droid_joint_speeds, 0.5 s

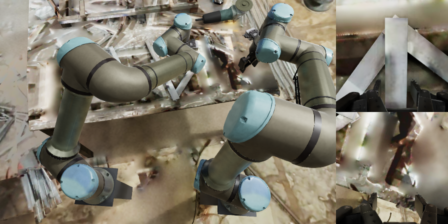R joints 72 -80 102 -112 -90 -228, 552 -344 176, 0 0 -100, 52 -86 0, 64. L joints 52 -49 80 -122 -90 -137, 647 -24 28, 0 0 -100, -99 -17 0, 51. Camera -47 -3 1017, 38 2 -92, 6 -100 1

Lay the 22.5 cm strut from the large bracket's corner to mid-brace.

[0.00, 0.00, 0.00, 0.00, 0.00, 0.00, 0.28, 0.01, -0.16, -0.06, 0.22, 0.00, 0.01, 0.27]
